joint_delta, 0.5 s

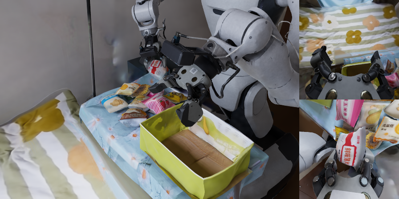R joints -81 -16 69 -134 -10 9 73, 233 -205 182, -1 35 -94, 61 -74 -29, 69. L joints 54 -72 -86 -112 68 6 -81, 563 251 376, 81 -10 -58, -12 -99 1, 121. Camera 847 598 711, -48 -67 -57, -81 58 0

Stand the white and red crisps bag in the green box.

R542512487478503498513499
